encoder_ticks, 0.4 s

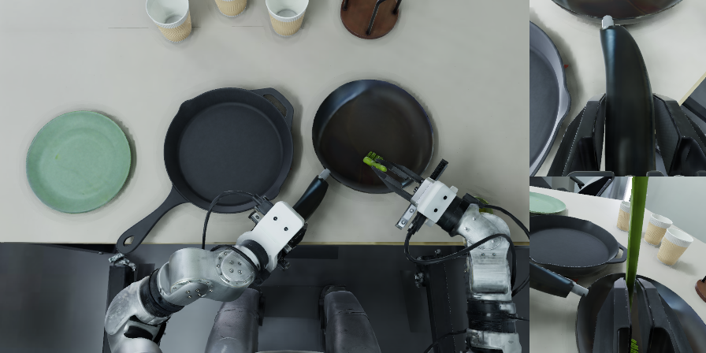R joints -12 -40 -2 3 28 -6 53, 317 -138 120, 60 79 -12, 79 -55 27, 6. L joints -35 31 -29 -36 -80 72 44, 247 -15 66, 54 -54 -65, -71 -71 0, 31. Camera 149 8 865, 20 3 -98, 0 -100 -3
1908,1596,2026,2081,2372,1978,2651,6,1652,2403,1721,1643,1142,2864,2548,31

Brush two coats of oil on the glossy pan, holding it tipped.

1840,1637,2085,2038,2406,2073,2630,0,1652,2403,1721,1643,1142,2864,2548,0
